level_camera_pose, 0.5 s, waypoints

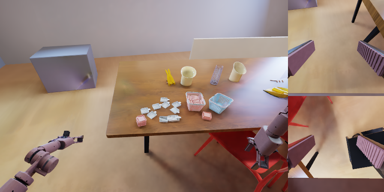R 489 624 327, 1 100 0, -25 0 -97, 81. L -430 724 529, 1 67 75, 100 1 -3, 81. Base. Head 0 37. Camera 757, 0 61 79, 100 0 0
R622656332501600500475500403081 L393681382501567575600501497081 B500500500 E500500

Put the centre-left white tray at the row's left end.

B526500523
